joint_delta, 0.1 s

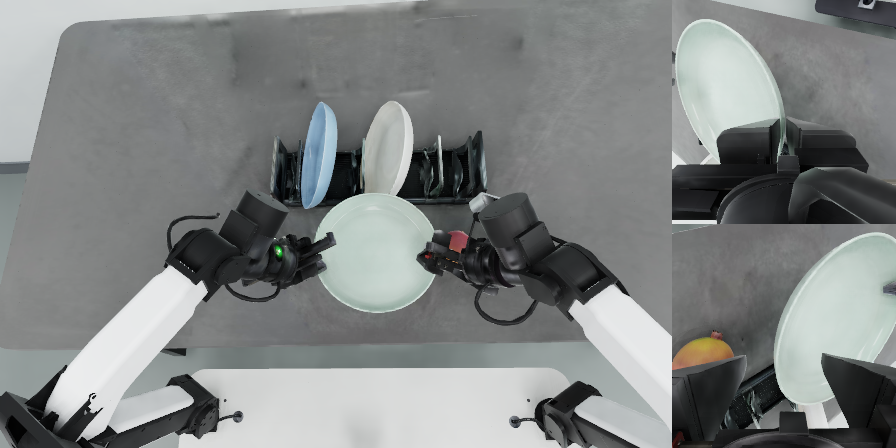R joints 33 69 59 -47 -18 51, 220 -96 171, 26 54 -80, 14 80 58, 64. L joints -35 74 64 -55 18 -54, 219 89 161, 15 -49 -86, -22 83 -51, 5. Camera -1 0 916, 36 8 -93, 2 -100 -7

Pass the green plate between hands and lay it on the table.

R438463518410481455524 L532478478486521526495
